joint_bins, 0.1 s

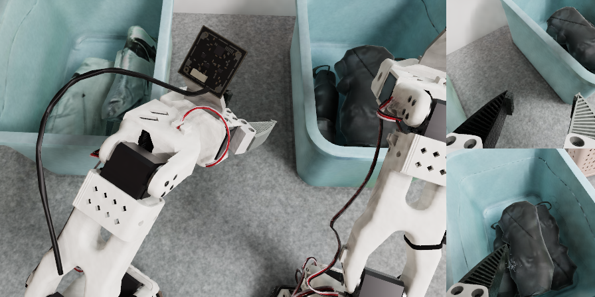R joints 15 -17 -15 75 -91, 231 -204 226, 70 -23 -67, -36 -93 -6, 84. L joints 27 -33 5 63 -90, 194 -20 228, 68 -45 -59, -57 -82 -3, 50. Camera 1 -2 563, 40 -1 -92, 0 -100 1

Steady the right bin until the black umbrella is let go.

done
